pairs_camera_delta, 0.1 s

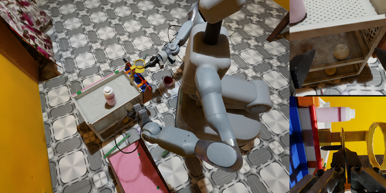R -17 -198 1141, -80 52 -30, 1 -49 -87, 3. L -73 71 1077, -37 -36 86, 89 -39 22, 87. Camera 1366, 0 -50 -87

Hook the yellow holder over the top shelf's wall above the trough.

R: position x=+0 y=+3 z=+6 rotation rx=+0.0 ry=+0.2 rz=-0.1 grip=-3 | L: position x=+0 y=+0 z=+0 grip=+1
